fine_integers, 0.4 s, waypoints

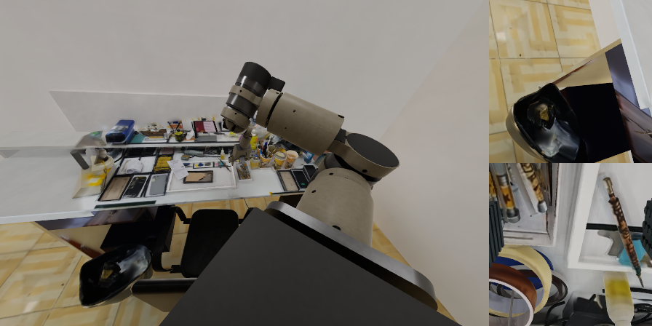R 498 -616 110, 32 -23 -92, 60 80 1, 56. L 470 456 412, 80 0 -60, 42 -72 55, 76. Base. Head -54 43. Camera 98 -44 713, 40 -65 -65, -81 -58 9
49847,-61647,11028,8773,26083,-1726,5627,46965,45559,41246,23639,9515,11777,7560,0,0,0,-9500,7499

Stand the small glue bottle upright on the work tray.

59114,-63088,9126,7811,25770,-1778,5250,46968,45556,41240,23642,9511,11773,7560,4,-2,22,-9482,7498
